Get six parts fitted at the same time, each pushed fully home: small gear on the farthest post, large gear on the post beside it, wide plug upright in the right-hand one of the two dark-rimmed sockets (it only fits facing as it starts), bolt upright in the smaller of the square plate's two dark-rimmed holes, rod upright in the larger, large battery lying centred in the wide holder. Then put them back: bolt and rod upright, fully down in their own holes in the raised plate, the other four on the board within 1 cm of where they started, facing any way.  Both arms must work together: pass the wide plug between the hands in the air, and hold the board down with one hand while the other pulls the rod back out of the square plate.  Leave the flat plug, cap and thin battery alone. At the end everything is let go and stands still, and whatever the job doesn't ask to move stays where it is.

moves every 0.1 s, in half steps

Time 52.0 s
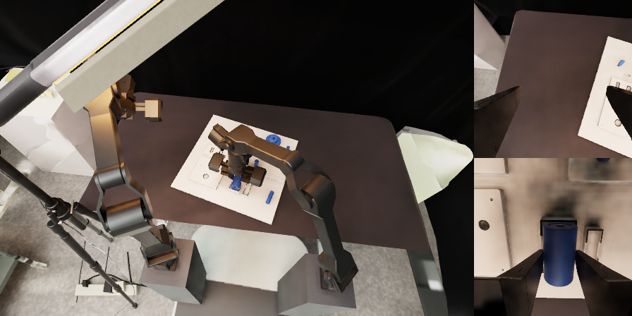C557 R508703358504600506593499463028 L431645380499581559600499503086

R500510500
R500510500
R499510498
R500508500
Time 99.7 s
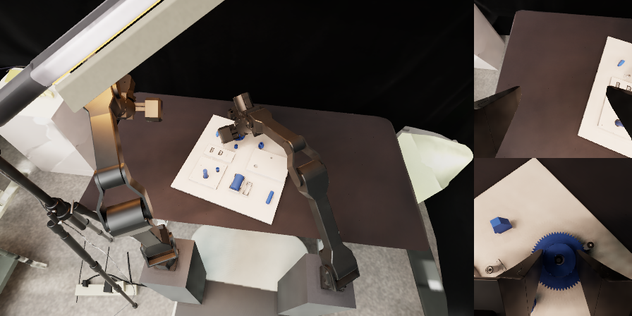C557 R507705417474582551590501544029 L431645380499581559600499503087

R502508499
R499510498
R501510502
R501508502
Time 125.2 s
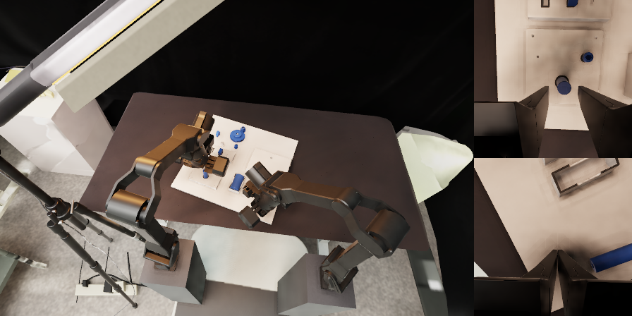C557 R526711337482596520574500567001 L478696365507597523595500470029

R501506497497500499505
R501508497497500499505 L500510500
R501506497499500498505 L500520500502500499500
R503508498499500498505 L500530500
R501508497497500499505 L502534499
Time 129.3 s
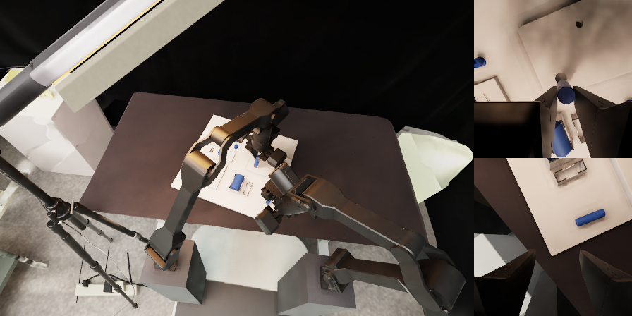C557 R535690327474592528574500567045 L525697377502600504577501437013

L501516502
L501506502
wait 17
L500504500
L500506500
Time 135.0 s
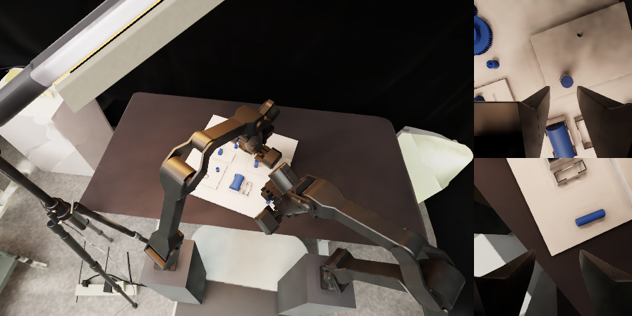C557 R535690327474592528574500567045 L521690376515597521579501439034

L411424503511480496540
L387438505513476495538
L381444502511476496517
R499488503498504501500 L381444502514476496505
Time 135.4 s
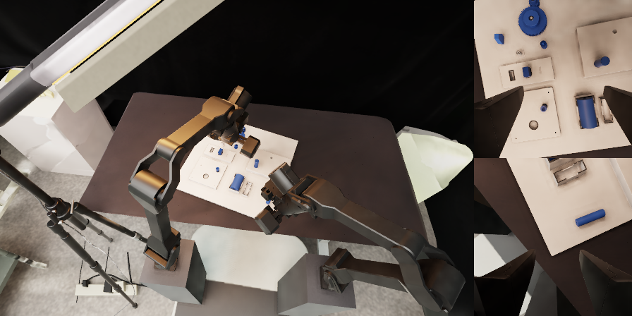C557 R535690327474592528574500567045 L500677377514594532588503453081

R497474506497506499500 L379446503514474496500
R477484525493524500500 L381446502513474495500
R462502543487540498500 L379444503513474495500
R449512559482560497500 L381442502514476496500
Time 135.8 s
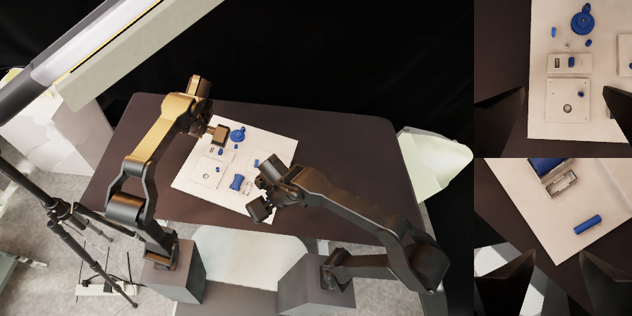C557 R530688333481594527586503551045 L476666378510590543595504470080

R440514569478568499500 L381444502514476496500
R438516573478572499500 L381444502513476495500
R437518571476570498500 L380444504513474495500
R437516571477570497500 L382444503513474495500
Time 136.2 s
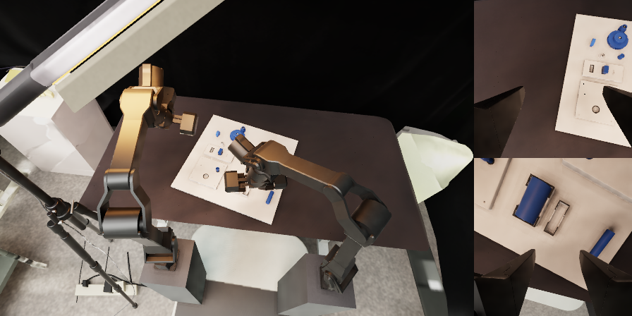C557 R518692347495598518600504503045 L452655379505585552599502488080

R437516571477570497500 L384446502513476495500
R448516558480558498500 L402452501511480496500
R458516547486548499500 L418462501508482498500
R479522528493526500500 L447476500506488499500
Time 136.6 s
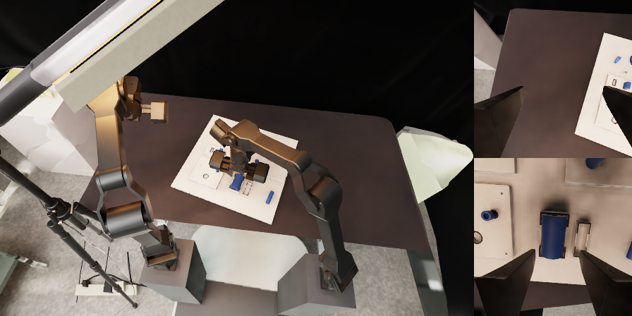C557 R509696357502600508595500468045 L435647380500582558600500501080

R489526513497512499500 L466484501504494500500
R497518502 L487494501
R498506501 L496498500
L500500500
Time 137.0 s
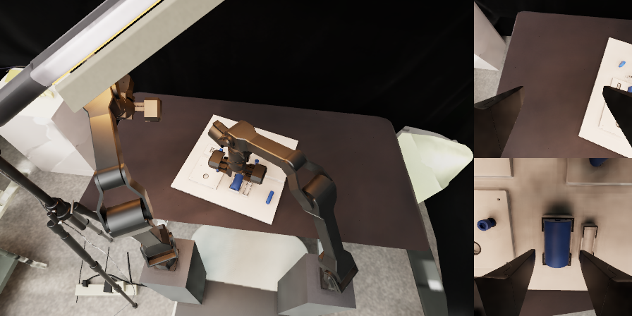C557 R508699358504600506593499462045 L431645380498580559600499504080

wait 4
R501510502
R498518501
R497528499498498501500
R499534498
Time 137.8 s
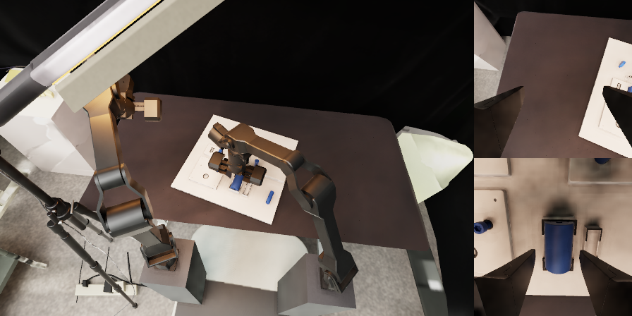C557 R507703358503600506593500462045 L431645380498580560600499504080

R500530500
R500520500
R500508500501500502460
R500504500501500502460
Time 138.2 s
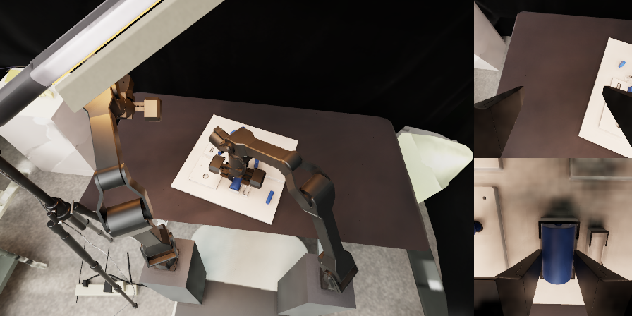C557 R507706358503600506593500462029 L431645380498580560600499504080

R502500499500500500471
R500500500500500500474
R499498498500500500474
R500500500500500500474
R500488500
R500474500
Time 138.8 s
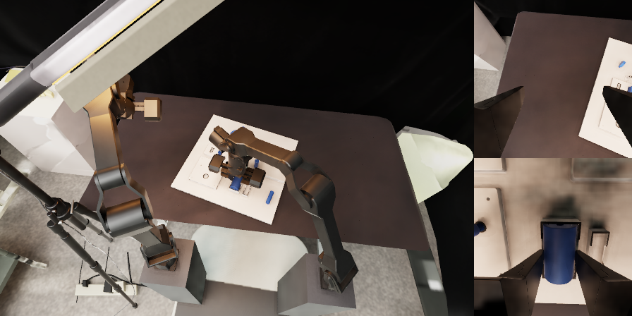C557 R507705358502600506593500462027 L431645380498580560600499504080

R502464499
R502458499
R517468493
R533480485
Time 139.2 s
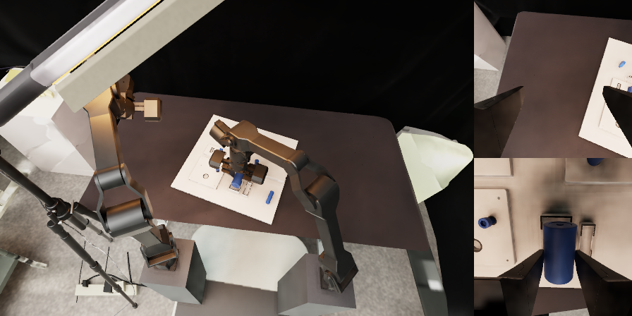C557 R509698357502600506593500463027 L431645380498580560600499504080

R568492470499502498490
R594496462499504498490
R586510464
R567520473
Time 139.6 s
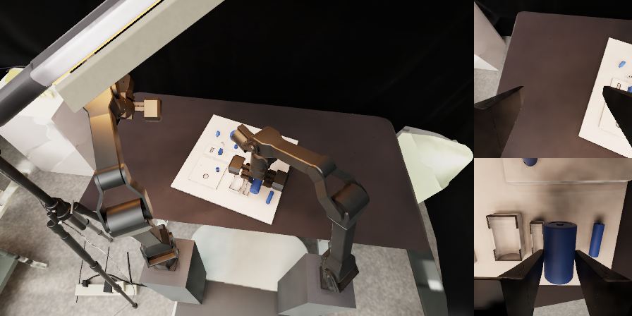C557 R525698351503600506592499461027 L431645380498580560600499504080

R532540484
R511552496
R501544502
R498528501
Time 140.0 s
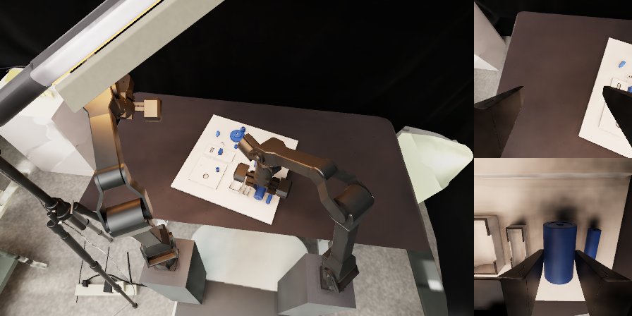C557 R528706350503600506592500461027 L431645380498580560600499504080

R500510500
R500504500
hold
hold
R502502499500502500518
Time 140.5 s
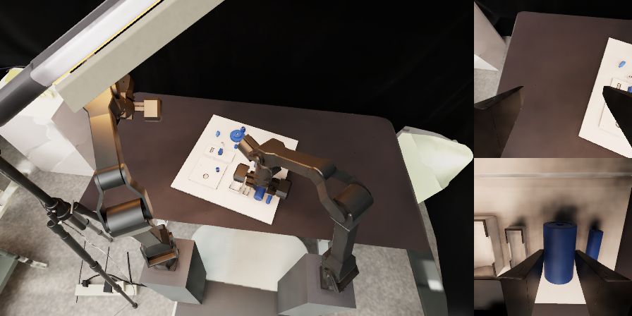C557 R528707350503600506592500461028 L431645380498580560600499504080

R502502499500502500518
R499502498499500498517
hold
hold
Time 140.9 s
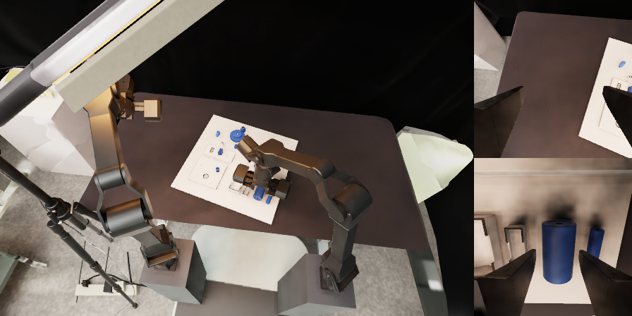C557 R528707349503600506592499461043 L431645380498580560600499504080

hold
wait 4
R500482500
R500466500
R489434509505492501483
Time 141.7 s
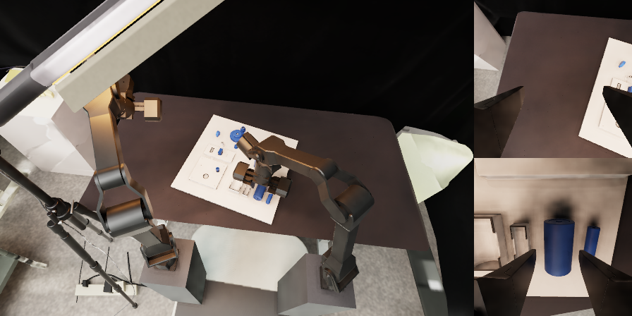C557 R527702350503600506592499461038 L431645380498580560600499504080

R479416512508482502483
R455432526514462504494
R438464536517446502507
R424490544522434501500
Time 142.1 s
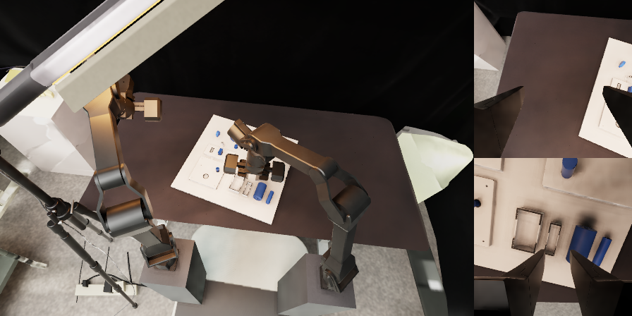C557 R518692356498599515599504489025 L431645380498580560600499504080

R418500545524430502500
R414506547523430503500
R415506549523432503500
R419504547523432503500
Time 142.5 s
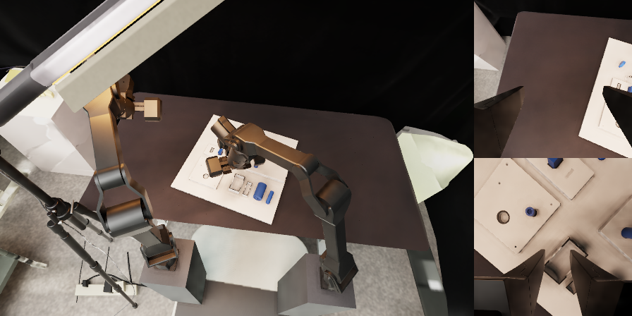C557 R501694366485596525593504537025 L431645380498580560600499504080

R421504543523434503500
R437510534518448503500
R450516526513460502500
R472522516507478500500
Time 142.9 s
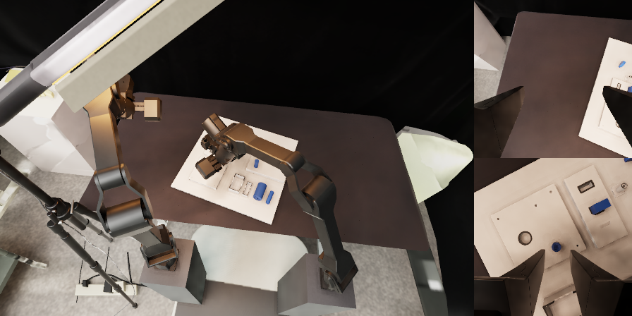C557 R490697372474592528575501567025 L431645380498580560600499504080

R488526507503490501500
R497518502
R500506500
hold
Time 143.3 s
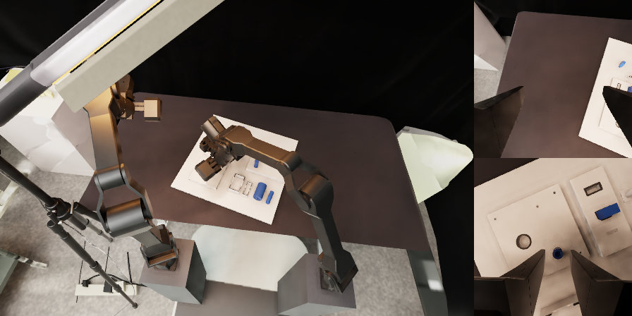C557 R489700373473592528573501569025 L431645380498580560600499504080

hold
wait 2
R500510500
R499520503
R500530500
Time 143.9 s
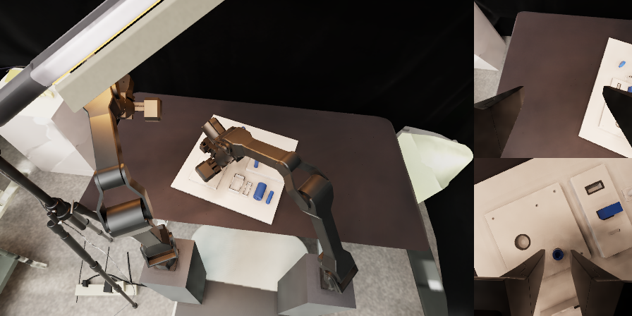C557 R489702373473592528573501569025 L431645380498580559600499504080

R500536500500502500500
R500526500
R498520501
R498508501500500500476
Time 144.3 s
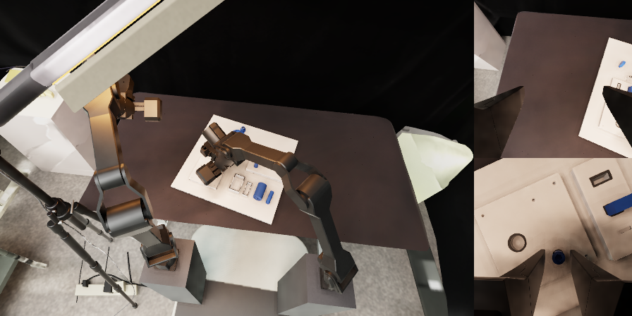C557 R489706373473592528573501568025 L431645380498580559600499504080

R500504500500500500476
R500500500500500500489
R500498500502500499492
R500498500502500499492
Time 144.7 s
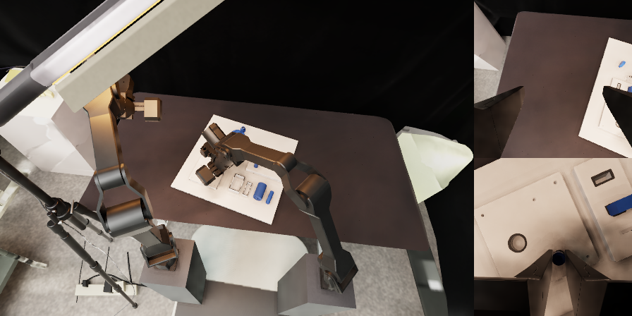C557 R488707373473592528573501568010 L431645380498580559600499504080

R500500500500500500492
R501490502
R501478502
R500458500
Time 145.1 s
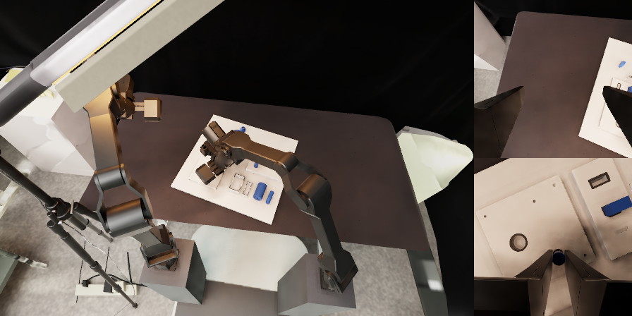C557 R489704373473592528573501568009 L431645380498580559600499504080

R500444500
R518448508500504500492
R538460513497510499492
R573478523494518497492
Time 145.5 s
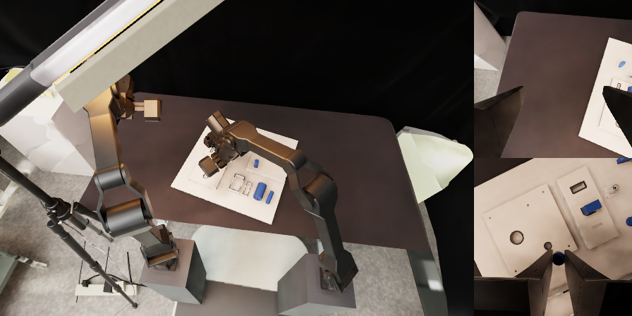C557 R494695375475593528576501565009 L431645380498580559600499504080

R598488529490524494492
R612492535488528495492
R615494535485528495492
R615492535485528495492
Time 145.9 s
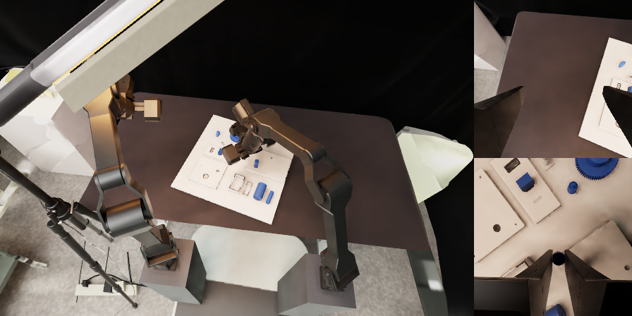C557 R517693381484596523587503549009 L431645380498580559600499504080

R616490537488528495492
R605498534491524496492
R596506530491522496492
R564528523494516497492
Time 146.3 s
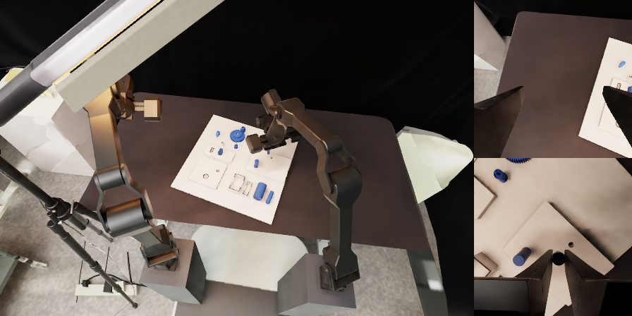C557 R537694387490598518594503533009 L431645380498580559600499504080

R538552513495510499492
R513548506
R504534502
R498514501
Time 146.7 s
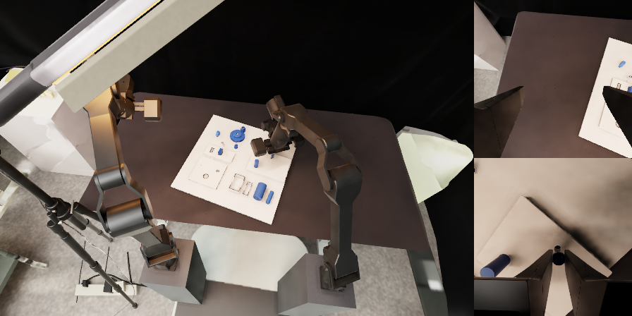C557 R541702388491598517595504530009 L431645380498580560600499504080

R498504501
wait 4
R498504501
R497508499500498500492
R497506499
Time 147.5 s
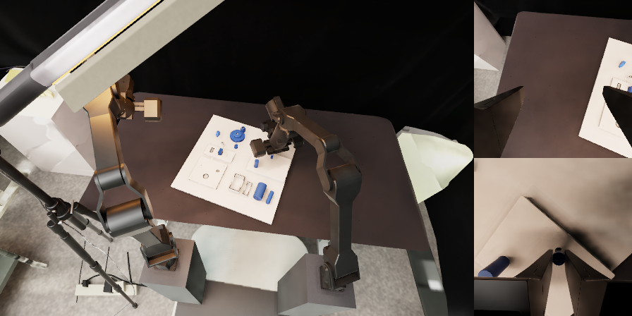C557 R540703388491598517595504530009 L431645380498580560600499504080

R500506500
R498506501
R499504503
R498504504
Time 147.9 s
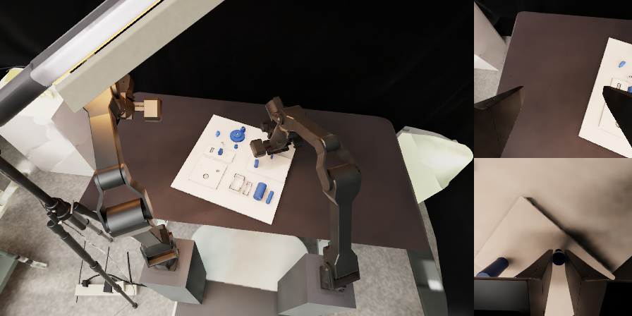C557 R540704389491598517595503531009 L431645380498580560600499504080

R498504504
R496502505
R498502501512500505492
R500502496523500508492
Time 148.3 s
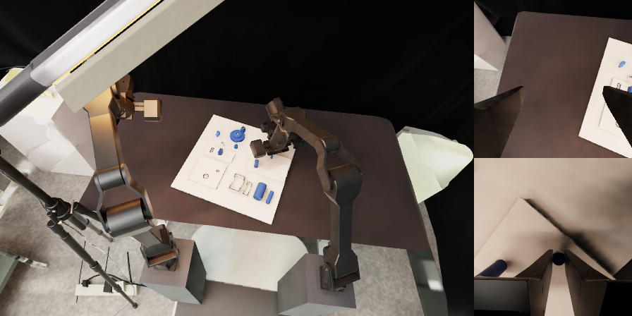C557 R540704389490597521595503531009 L431645380498580560600499504080

R499502494527500510492
R500504496524500509492
R502502496517500506492
R501504497508500502492
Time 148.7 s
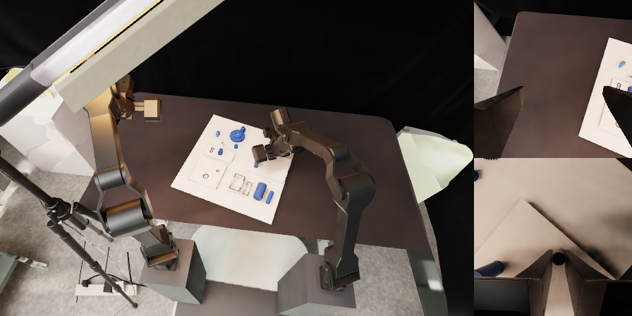C557 R541705388485592535595504531009 L431645380498580559600499504080

R499508498
R499508498
R499508498
R497506499
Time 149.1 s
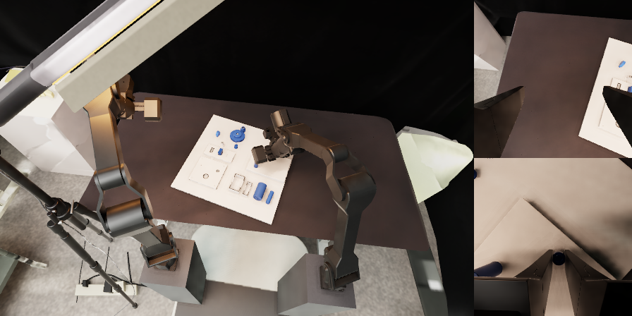C557 R541706388485592536595503531009 L431645380498580559600499504080

R497510499
R499506498
hold
hold
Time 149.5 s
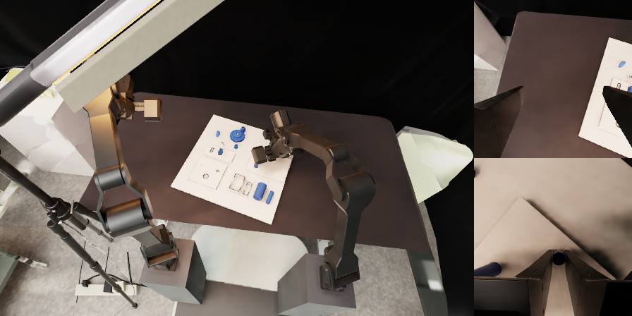C557 R541707388485592536595503531009 L431645380498580559600499504080

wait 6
R497504499
hold
hold
R499502498500498500515
R499502498500498500515
R500502500500500500514
hold
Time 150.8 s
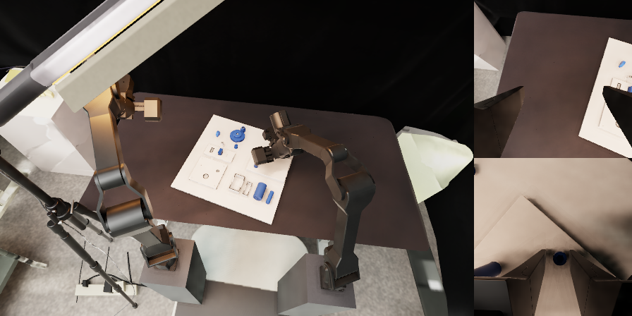C557 R540707388485592535595504532023 L431645380498580559600499504080

hold
hold
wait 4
R500484500
R499468498
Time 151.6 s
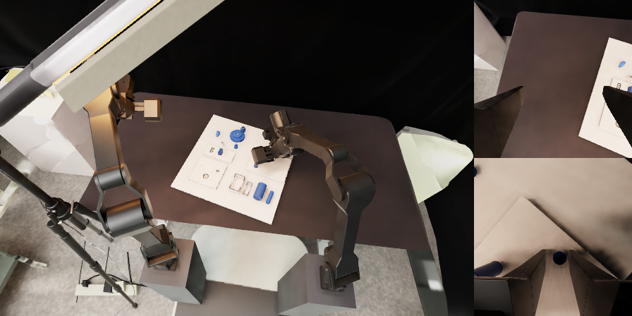C557 R540706388485592535595504532022 L431645380498580559600499504080

R485440502503492501500
R473422502504486502500
R443440505506472503511
R416466507509460504511
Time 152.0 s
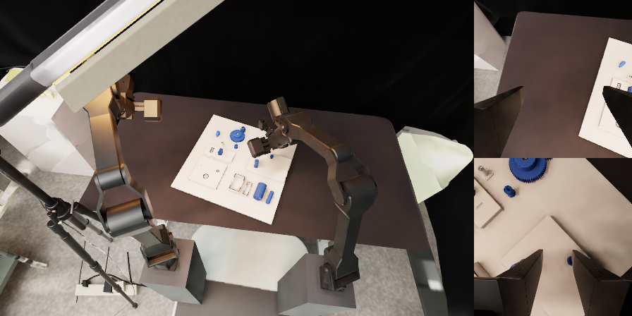C557 R532694389478591536590504544032 L431645380498580559600499504080

R398490508509450504505
R393498511510448506500
R391504512510446506500
R390504510510446506500
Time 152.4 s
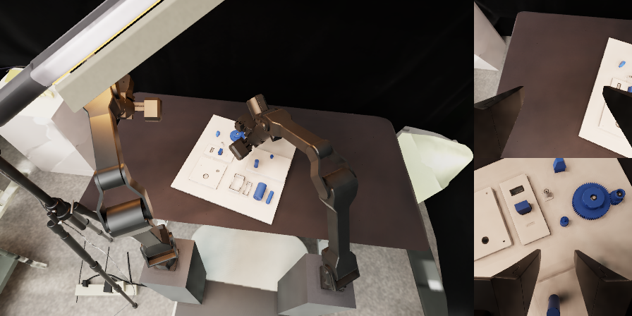C557 R511694392462587530568504574034 L431645380498580559600499504080

R398504511510450506500
R401502509510452506500
R423508507509462504500
R443514505506470503500
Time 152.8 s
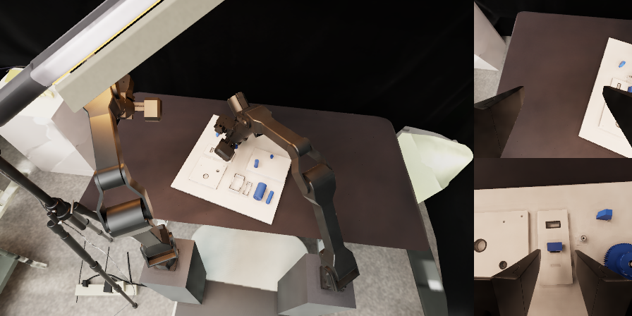C557 R493696393451584522542501591034 L431645380498580559600499504080

R470522504503484501500
R488526503503494501500
R498516504
R498506501
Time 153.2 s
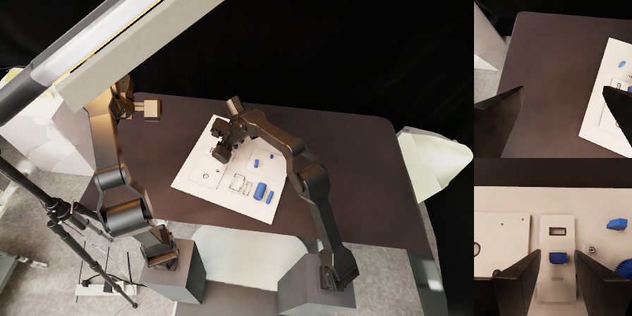C557 R490700394449584520537500593034 L431645380498580559600499504080

hold
hold
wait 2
R501510502
R500520500
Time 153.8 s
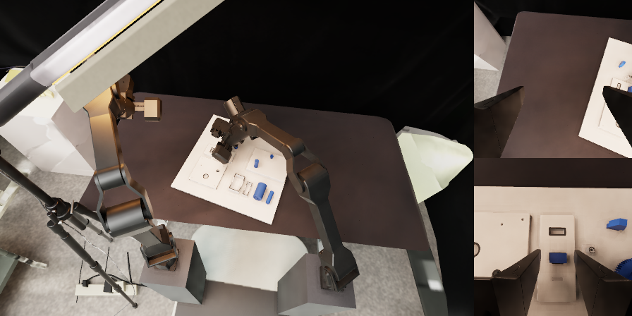C557 R490701394449584520537500593034 L431645380498580559600499504080

R501530502497500499500
R500536500
R498528501
R498522501
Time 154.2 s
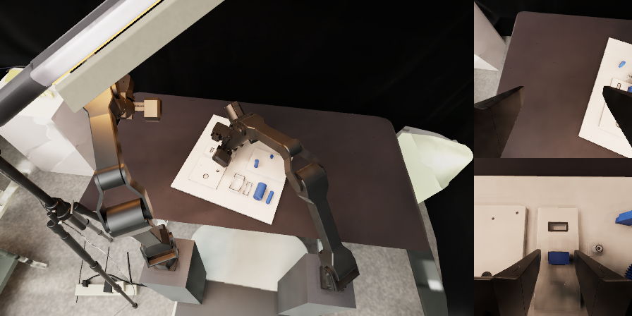C557 R490706394449584520537501593034 L431645380498580559600499504080

R501510502500500500467
R500502500500500500467
R499500498500500500482
R500502500500500500485
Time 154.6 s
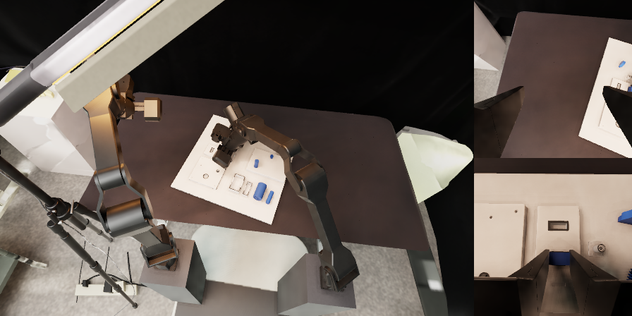C557 R490707394449584519537501593016 L431645380498580559600499504080

R500500500500500500485
R500500500500500500485
R500488500
R500478500
R503466501
R506460499500502500490
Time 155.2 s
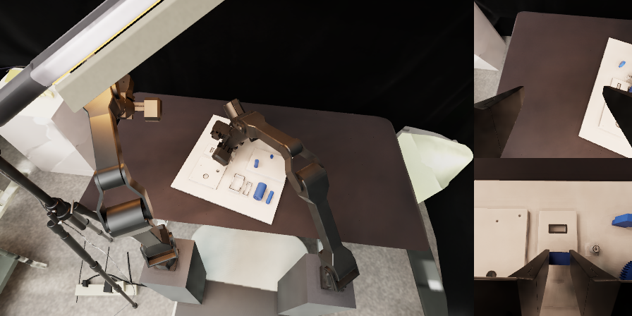C557 R490703394449584519537501593016 L431645380498580559600499504080

R529472502500514500490
R551490505500524500490
R584500509500536500490
R603500510498544501490
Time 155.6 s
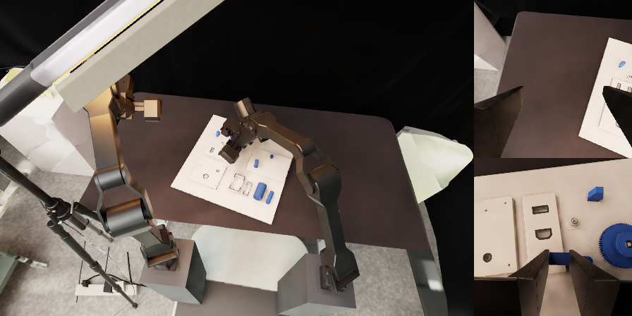C557 R502700394454584528554501584016 L431645380498580559600499504080

R612498509499548503490
R613500511499550503490
R615500512500550500490
R614500510500550500490
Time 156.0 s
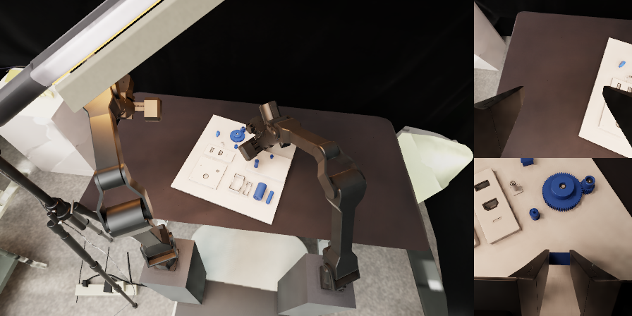C557 R526699396467584543580501561016 L431645380498580559600499504080

R613498511500550500490
R613500511498550501490
R607500510499548503490
R600500509501544502490
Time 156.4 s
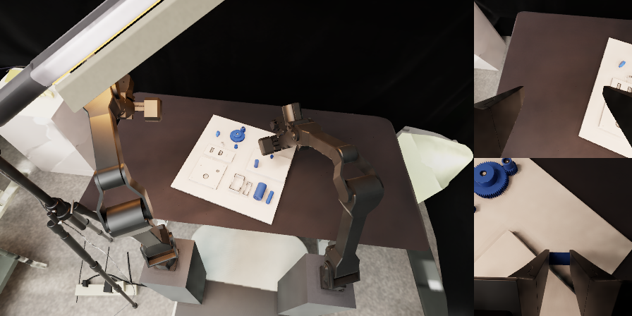C557 R548699398482584551595501531016 L431645380498580559600499504080

R577506506500534500490
R558516504500524500490
R527532503500512500490
R511544503
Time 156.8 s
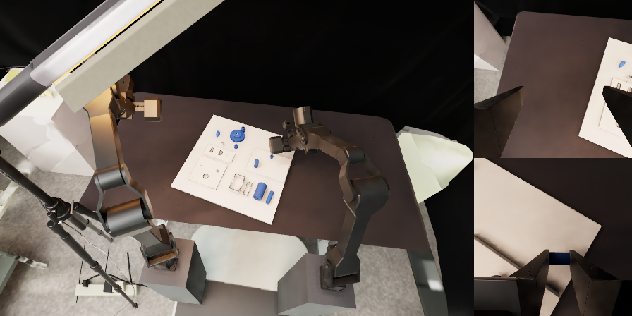C557 R557703398490584554599501516016 L431645380498580559600499504080

R501538502
R498526501
R500508500
hold
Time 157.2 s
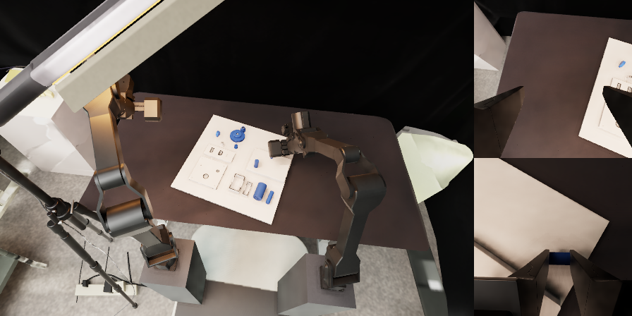C557 R557707398490584554599501516016 L431645380498580559600499504080

hold
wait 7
R501500502500500500516
R500502500500500500516
R500500500500500500515
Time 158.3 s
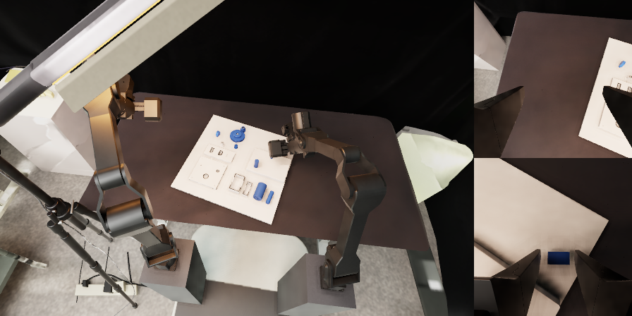C557 R557707398490584553599501516033 L431645380498580559600499504080

hold
R498482501
R498466501
R484436509
